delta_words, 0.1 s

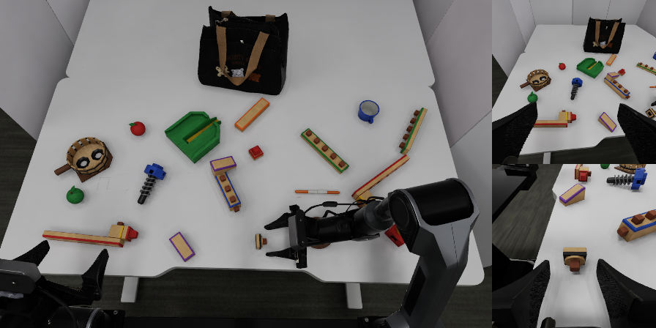R 62 815 199, -86 51 -4, -5 -1 100, 58. L -291 580 119, 13 49 86, 99 -3 -14, 101. Camera 848, 0 90 45, 100 0 0

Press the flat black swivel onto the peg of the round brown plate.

R left 8 down 6 near 1 cw 1 close 1
